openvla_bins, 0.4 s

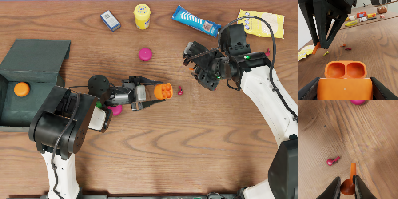R 140 -85 837, -42 -3 91, 49 -85 20, 15. L 33 -23 833, 99 -10 4, 10 99 -8, 49. Camera 906, 1 -33 -94

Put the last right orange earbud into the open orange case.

103 149 86 144 145 42 29 128 128 128 128 128 128 106
